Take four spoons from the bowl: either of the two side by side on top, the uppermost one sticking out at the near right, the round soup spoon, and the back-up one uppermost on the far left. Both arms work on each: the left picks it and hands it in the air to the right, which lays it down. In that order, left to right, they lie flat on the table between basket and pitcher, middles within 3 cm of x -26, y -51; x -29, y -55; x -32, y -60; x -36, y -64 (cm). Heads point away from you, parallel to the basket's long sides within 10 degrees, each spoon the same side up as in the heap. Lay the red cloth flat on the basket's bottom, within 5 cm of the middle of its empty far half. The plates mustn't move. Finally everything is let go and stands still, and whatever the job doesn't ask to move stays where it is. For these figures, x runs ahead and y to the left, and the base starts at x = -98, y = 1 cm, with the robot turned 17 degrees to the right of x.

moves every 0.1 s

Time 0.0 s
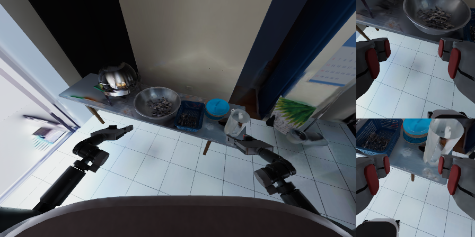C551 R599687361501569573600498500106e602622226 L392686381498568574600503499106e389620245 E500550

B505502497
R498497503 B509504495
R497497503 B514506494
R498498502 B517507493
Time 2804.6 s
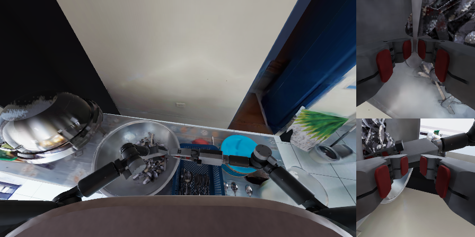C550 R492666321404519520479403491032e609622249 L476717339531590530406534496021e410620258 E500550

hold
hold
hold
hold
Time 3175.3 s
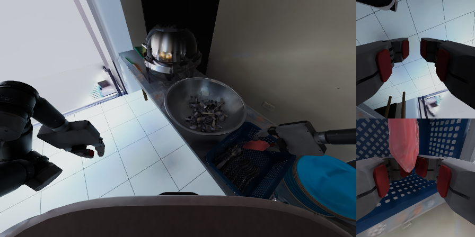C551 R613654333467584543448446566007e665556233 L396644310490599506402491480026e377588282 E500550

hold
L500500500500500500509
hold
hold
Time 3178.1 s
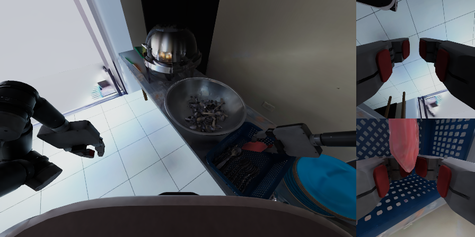C551 R613659334468584543448446567007e665556234 L396644310490599507402491480029e377588282 E500550

R500503500 L500499500500500500507
R500502500
R500502500
L500500500501500500508
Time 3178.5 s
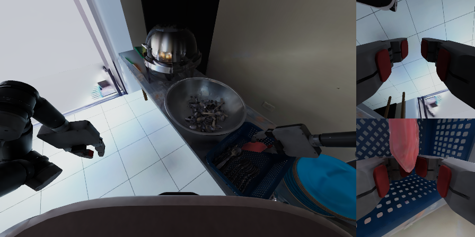C551 R613660334468584543448446567007e665556235 L396644310490599507402491480033e377588282 E500550

R500502500
R500502500
R500503500 L500499500500500500506
R500502500 L500499500500500500506
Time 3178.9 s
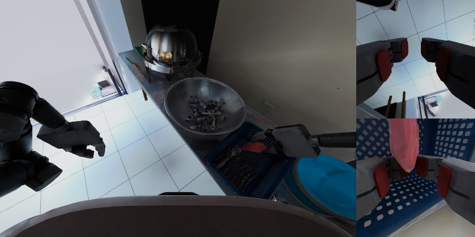C551 R613661334468584543448446567007e664556235 L396644310490599507402491480030e377588282 E500550

R500502500
hold
L500500500500500500508
hold
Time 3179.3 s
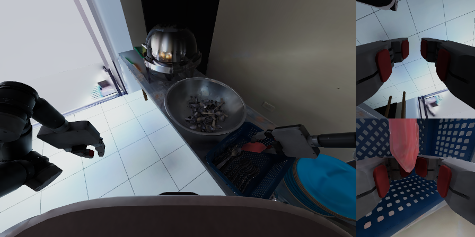C551 R613661334468584543448446567007e664556235 L396644310490599507402491480027e377588282 E500550

hold
L500499500500500500508
hold
hold
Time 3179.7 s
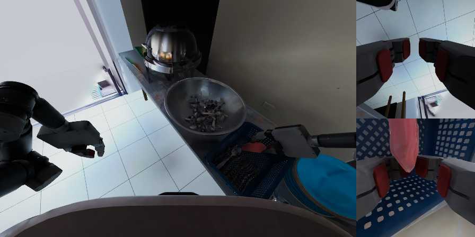C551 R613661334468584543448446567007e664556235 L396644310490599507402491480027e377588282 E500550

L500500500500500500506
L500500500500500500505
hold
hold
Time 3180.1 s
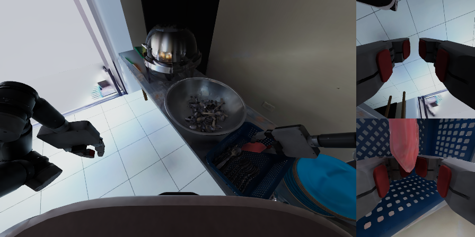C551 R613661334468584543448446567007e664556235 L396644310490599507402491480029e377588282 E500550

L500499500500500500508
hold
hold
L500500500500500500507
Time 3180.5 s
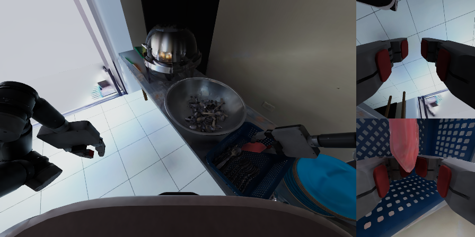C551 R613661334468584543448446567007e664556235 L396644310490599507402491480033e377588282 E500550

hold
hold
L500499500500500500505
L500499500500500500506
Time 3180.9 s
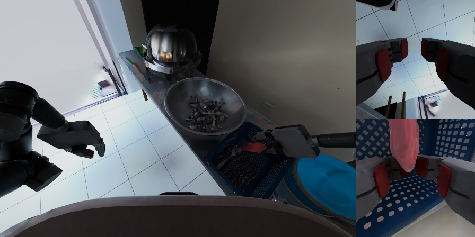C551 R613661334468584543448446567007e664556235 L396644310490599507402491480034e377588282 E500550

hold
hold
L500500500500500500509
hold
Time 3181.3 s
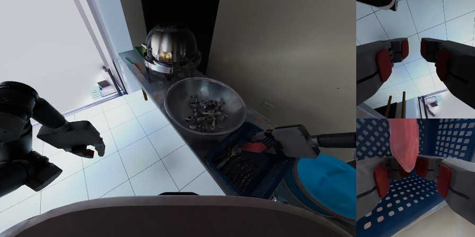C551 R613661334468584543448446567007e664556235 L396644310490599507402491480028e377588282 E500550

hold
L500499500500500500507
hold
hold
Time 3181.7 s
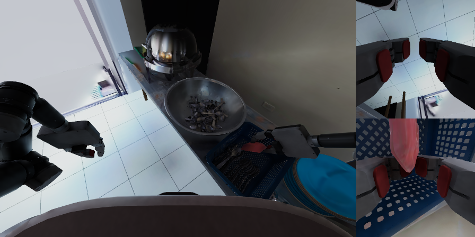C551 R613661334468584543448446567007e664556235 L396644310490599507402491480027e377588282 E500550

L500500500500500500505
L500500500500500500506
hold
hold
